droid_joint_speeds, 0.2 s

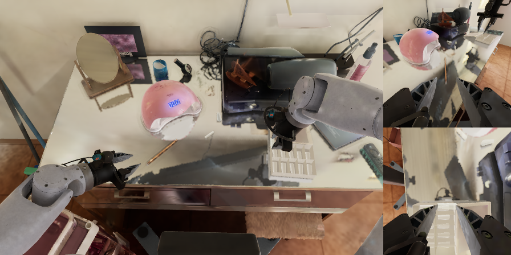R joints 24 -52 -57 -82 60 17 46, 463 -211 65, 4 22 -98, 99 -12 1, 36. L joints 123 -21 -98 -113 -47 13 -28, 384 225 72, 57 -62 -55, -73 -68 0, 39. Camera 13 5 860, 53 5 -84, 3 -100 -4

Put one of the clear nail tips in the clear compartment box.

[0.02, 0.03, -0.05, 0.00, -0.08, -0.08, 0.05, 0.68, 0.00, 0.00, 0.00, 0.00, 0.00, 0.00, 0.00, 0.52]
